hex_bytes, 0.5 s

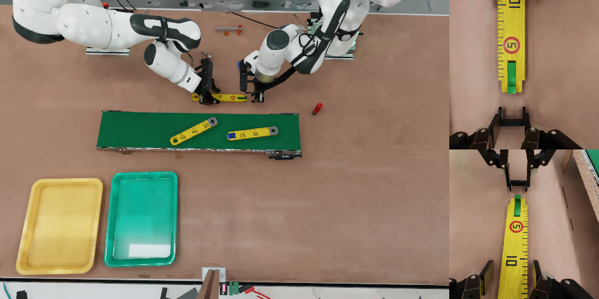R -20 1019 580, 64 77 -1, -3 0 -100, 53. L 145 1015 575, -8 100 0, 2 0 100, 34. Camera 1036, 1 95 32, 100 -1 0

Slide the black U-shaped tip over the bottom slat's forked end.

7FC80080280080080067F800800800800800800FFF
